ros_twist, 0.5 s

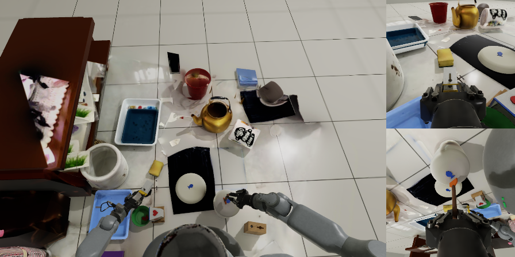R 330 -183 336, 32 57 -76, -87 50 1, 12. L 425 309 71, 68 -40 -61, -50 -86 0, 43. Camera 66 -1 1542, 48 -2 -88, -4 -100 0

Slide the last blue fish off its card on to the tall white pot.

right_twist: {linear: {x: 0.000, y: 0.000, z: 0.000}, angular: {x: 0.00, y: 0.00, z: 0.00}}
right_gripper: {position: 0.000}
left_twist: {linear: {x: 0.001, y: 0.000, z: -0.032}, angular: {x: 0.00, y: 0.00, z: 0.00}}
left_gripper: {position: 0.033}
